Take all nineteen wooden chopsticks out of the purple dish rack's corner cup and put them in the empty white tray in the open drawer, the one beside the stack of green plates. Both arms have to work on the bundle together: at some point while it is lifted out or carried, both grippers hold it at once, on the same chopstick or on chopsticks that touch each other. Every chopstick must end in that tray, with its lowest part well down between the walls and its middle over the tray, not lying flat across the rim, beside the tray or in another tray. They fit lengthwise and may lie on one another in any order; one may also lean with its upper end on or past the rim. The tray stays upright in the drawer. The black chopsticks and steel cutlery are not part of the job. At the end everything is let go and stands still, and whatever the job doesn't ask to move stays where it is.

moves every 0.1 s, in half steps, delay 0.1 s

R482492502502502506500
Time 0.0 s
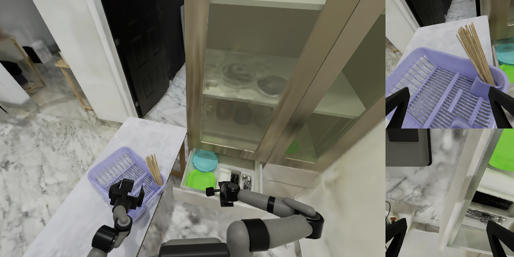C548 R546752346502600502500498600089e601663293 L434681337500540592595528488089e417673213

R469484504502506513500 L501500502500502500500
R451472507505508521500 L501500504501504497500
R444470507504508524500 L500500507501506494500e507480495
R452474504504506519500e493482505 L502500506499506496500e507476495
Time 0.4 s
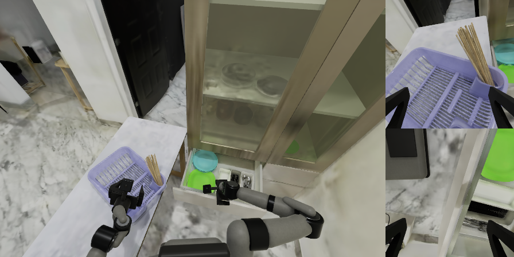C548 R538747347490599505504495600089e601664294 L433681338502539592596527487090e417672213

R455474505504508519500e492478506 L502510506497508495500
R445462511507508524500 L505510511499512491500
R443456520511506524500 L499506513499510491500
R444464510506506523500 L497506514499512491500
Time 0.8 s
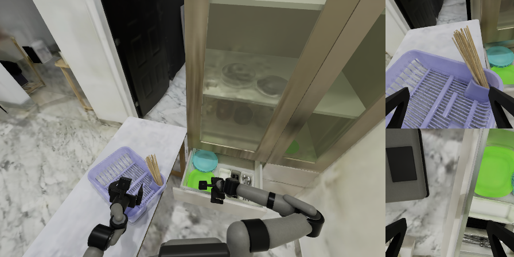C548 R528741349476596510510493599089e600662295 L433682340509539591596521481090e418669212

R442470504503508525500e493488507 L504506517499516488500
R444468507504506524500e490480507 L500508514499514488500e499468506
R450464512508508522500 L503508515498516487495e498458508
R446458520510510525500 L501514519497518485495
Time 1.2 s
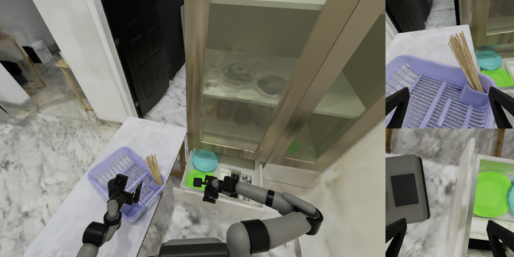C548 R516735349460591513516493598089e599661296 L433682343521538590595513472088e417665214

R447464512506508523500 L499516516495514486500
R447468505504506524500e491490508 L504510517497518485500
R441464506504508527500e490488510 L506510520498522482500
R452466511505508521500 L501512519497518485500e491450533
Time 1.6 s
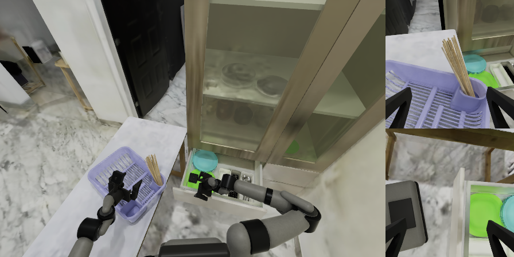C548 R504728351446582519523493597089e598661298 L433683347536535586592503460084e415658218

R451462517509508523500 L504512519496520483500e488446540
R444460514508508526500 L505518521496524481500
R450468508504508524500e489498515 L500522517496518483500
R445468504504506524500e485496517 L505516518496520483494
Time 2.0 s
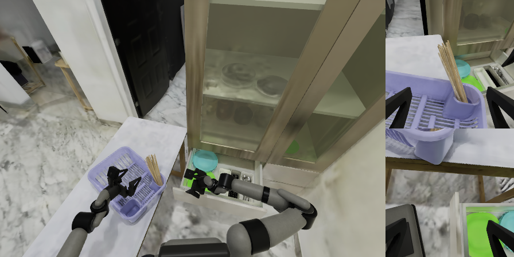C548 R494720354434570526530492595089e597663301 L432684351552530580585492448084e413649226

R446464513506508523500 L505512521496524481494
R450460515508508522500 L499514520496520483500
R448462509504508524500 L504514519496520483500
R444466510504508527500 L506508523498522482500
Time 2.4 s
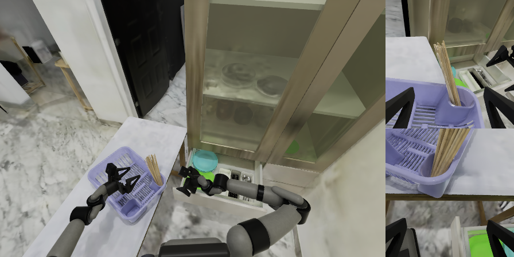C548 R483713355425558532535493593089e594664305 L432687355566524571575481437078e410643237

R445466509504508524500e478508528 L503508522499520484500
R451470510503508522500e475500527 L505512518497520485495
R457472508504506517500 L506510515497518485495
R461470510504506517500 L504508517498514487500
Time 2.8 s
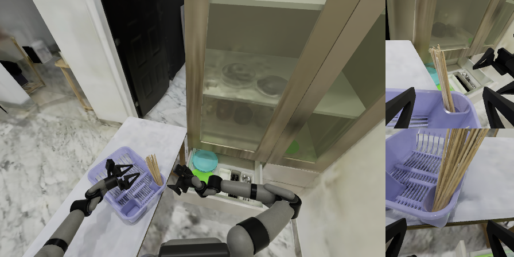C548 R472707357418544537540498591089e590668310 L432688359578516561563472427075e408640248

R468476507503506515500 L504508512498512489500
R484488509501504509500 L505504507498508494500
R488494508499504506500e488486508 L503500508501508494500
R488490511502504506500e486482507 L502500511500510493500
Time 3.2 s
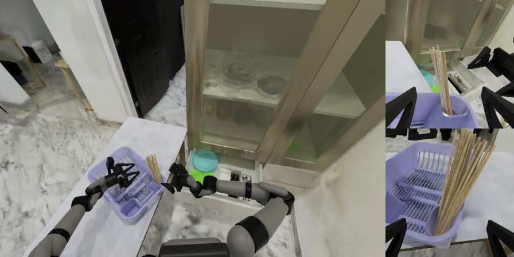C548 R466703357416536540543499590089e586670314 L432689361583512555556468424073e407640256

R486488505503502505500 L502502511499510491500
R486488505502502506500 L506504508500508493500
R493492507 L503504508499506496500
R495494506502504503500e491486504 L502500506499506496500
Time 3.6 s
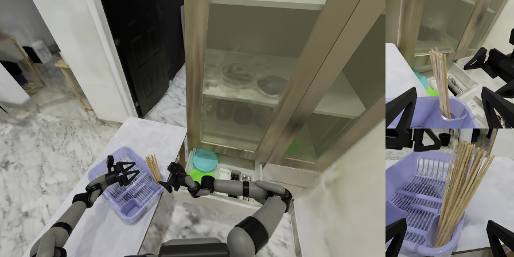C548 R463701358415533541543500590089e584669315 L432690362586508551550465421073e406641261

R497498507e492482503 L503500508500508493500
R501500504 L504502509499510491500
R503496505 L504504509500508493500
R503500505 L503500505e493510507
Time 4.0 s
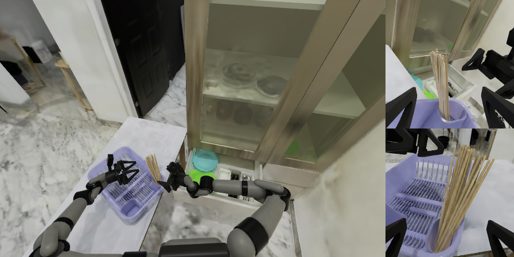C548 R462700358415531542544500590089e583667316 L432690364589504546544463419073e406642265

R503500505
R503500505 L502504496
R503500505 L499510496
R502500503 L502506496
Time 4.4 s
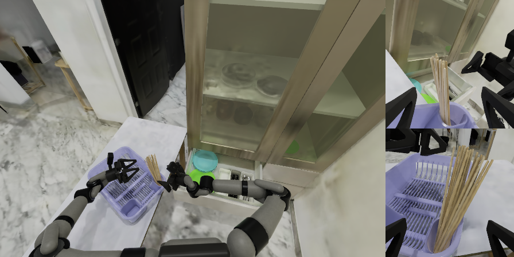C548 R462700358415531542544500590089e583667316 L432690365589502545543463417073e405643266

hold
hold
hold
hold
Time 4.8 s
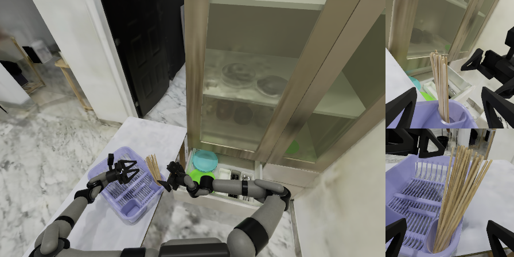C548 R462700359415531542545500589089e583667316 L433691365589503545542462418073e405643266

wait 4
R497504502498500504500 L505500504496496505500
R492508506496500505500 L511498505491494508500
R486514507494500509494 L517492508489490515496
R477516506492500513494 L520488511486486519500
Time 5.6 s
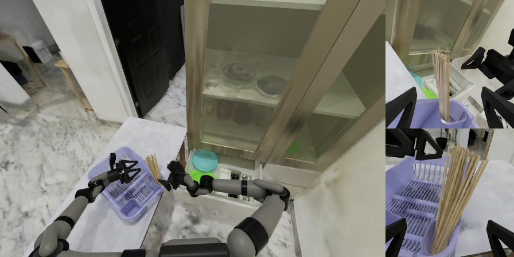C548 R462700360415529543546502589088e582668317 L434691366587509548547460421072e405641264

R472520509490500517495 L521488510484484523500
R469522512491500518500e476538519 L524488510483482524500
R466522514489500520500e475542517 L524488510483482524500
R465524512489500520500 L524488510484484523500
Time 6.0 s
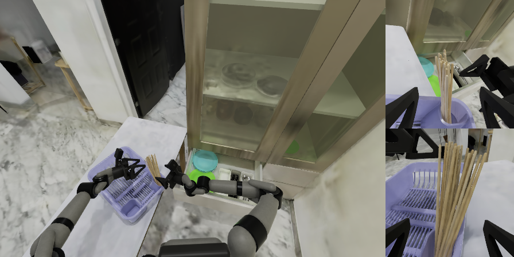C548 R458704364413522544547512587081e579676320 L438690368578529556563460434069e408638259

R461524510489500520491 L533500523486486519500
R461522514491500518491 L550512534489490515500
R459516514495498513486 L557522536495498506500
R459514511497498507491 L550532534
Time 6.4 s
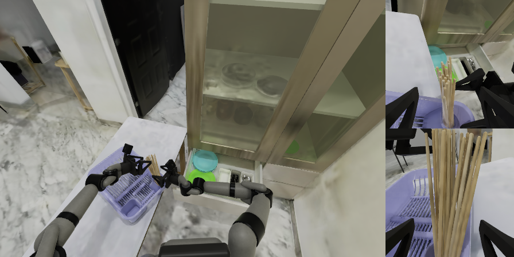C548 R451710367411516544546524585070e574685323 L445690373567544560574464444069e409636261

R466506507501498504489 L539534532
R472504505501498504494 L534534528
R483502504499498503481 L518514519499498498481
R493498500501498502484 L504504509499498498481
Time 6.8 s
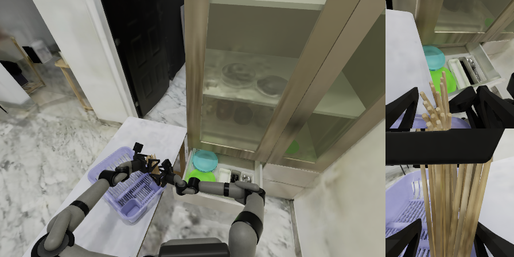C548 R446712369411514544546525585052e568689325 L453696378568545558573463443064e410636270

R497492495502498503484 L501496502503498501475
R498494494504498502493 L499494498504498502487
R500494493505500504491 L501496494504498502478
R500494493505500504495 L503496493504500502486
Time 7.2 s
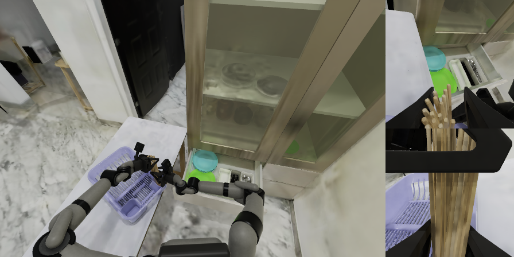C548 R445711370411513544546524586030e568689325 L454696378567545559574464444030e410636270

R500496490504500502488 L503496493504500502492
R502500492504500502491 L503496493504500502500
R500498493504500502487 L503498493
R501500494502500503490 L501498494503498501500
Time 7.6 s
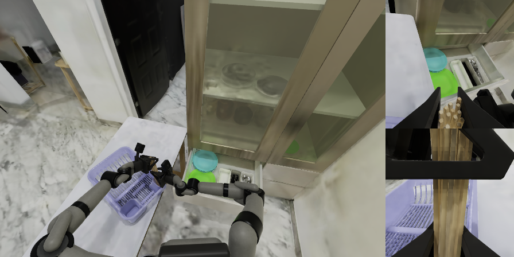C548 R445710368411509544545522587019e568689325 L454695377566545561575467443019e410636269

R501500494501500502483
R501500497500500500484 L499500498
R501502497500500500484
R501502497500500500484
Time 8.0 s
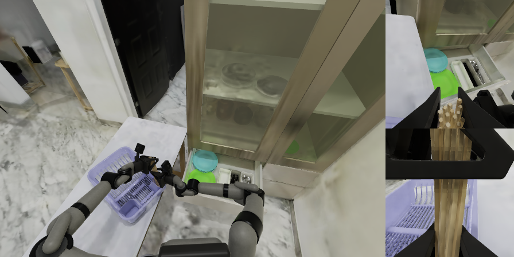C548 R445709368411508544545521587017e568690324 L454695377565544561576468443019e410636268

L490490492500500500517
L480480482500500500517
R498488501 L465464471502500499524
R496476505 L460458462502502499515
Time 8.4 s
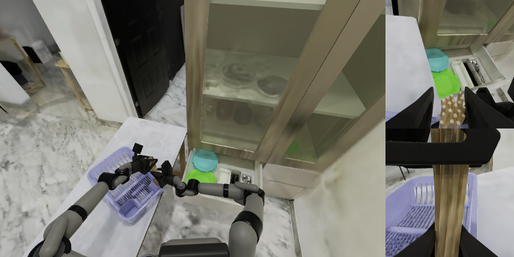C548 R445709368411508544545521587017e568690324 L452692375565544562576468443038e410635264

R496478505 L467468474500500500509
R496468508 L465468478500500500514
R496464508 L460466474499502498514
R496460508 L454464476499500498508
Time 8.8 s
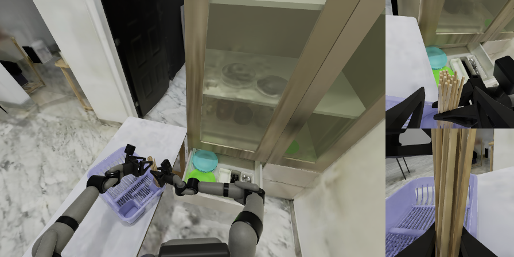C548 R445707368411509544545522586016e568689325 L445686369566545560575467442058e410635256

R496472505 L468474488
R498482504 L478480493502500499514
R498482504 L477484494499500498514
R498480504 L473484497499500498508
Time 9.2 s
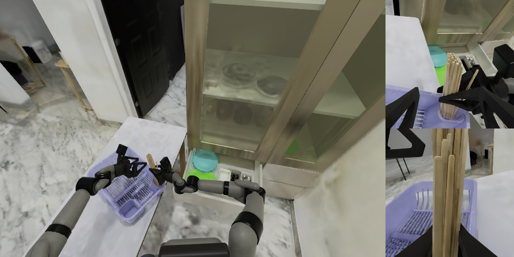C548 R444703369411509544545522587016e568687325 L439682366566545560575466443071e410636251

R498480504 L476486497
R498484504500500500486 L482490498499502498500
R498484504500500500487 L483490497
R497484502501498502487 L487490499
